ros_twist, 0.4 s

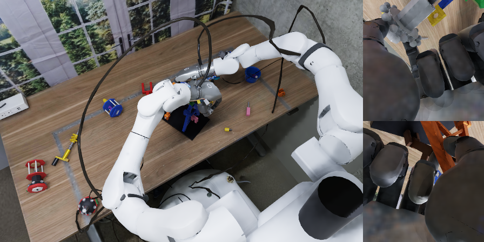R 580 -71 99, -17 48 -86, -95 -32 0, 10, tips -52 -145 231, -53 -162 233, -24 -130 145, -1 -129 144, 15 -131 138. L 389 -108 200, 0 0 -100, 40 -92 0, 20, tips -53 154 220, -54 183 220, -26 152 124, -7 162 127, 13 158 114. Camera -15 290 1093, 42 -27 -87, -54 -84 0

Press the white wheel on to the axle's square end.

right_twist: {linear: {x: 0.000, y: 0.000, z: 0.000}, angular: {x: 0.00, y: 0.00, z: 0.00}}
right_gripper: {position: 0.000}
right_thumb: {thumb_x: 0.000, thumb_y: 0.000, thumb_z: 0.000}
right_index: {index_x: 0.000, index_y: 0.000, index_z: 0.000}
right_middle: {middle_x: 0.000, middle_y: 0.000, middle_z: 0.000}
right_ring: {ring_x: 0.000, ring_y: 0.000, ring_z: 0.000}
right_little: {little_x: 0.000, little_y: 0.000, little_z: 0.000}
left_twist: {linear: {x: 0.028, y: 0.009, z: 0.000}, angular: {x: 0.00, y: 0.00, z: 0.00}}
left_gripper: {position: 0.000}
left_thumb: {thumb_x: 0.000, thumb_y: 0.000, thumb_z: 0.000}
left_index: {index_x: 0.000, index_y: 0.000, index_z: 0.000}
left_middle: {middle_x: 0.000, middle_y: 0.000, middle_z: 0.000}
left_ring: {ring_x: 0.000, ring_y: 0.000, ring_z: 0.000}
left_little: {little_x: 0.000, little_y: 0.000, little_z: 0.000}
